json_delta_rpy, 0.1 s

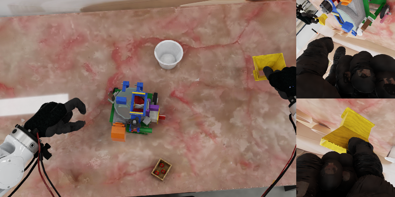R 512 -450 143, 42 38 -83, -89 -1 -46, 0, tips 24 -140 189, 13 -153 189, 8 -122 129, 21 -120 123, 32 -118 111. L 389 128 268, -8 -96 -28, 99 -6 -9, 18, tips -4 127 186, -6 161 189, -1 122 126, 9 123 120, 18 125 100. Camera 79 -20 1214, 34 -3 -94, -9 -100 0

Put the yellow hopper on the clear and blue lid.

{"right": {"position": {"x": -6.8, "y": 22.3, "z": 9.4}, "rotation": {"roll": 0.1, "pitch": -0.1, "yaw": 5.4}}, "left": {"grip": 0.21}}
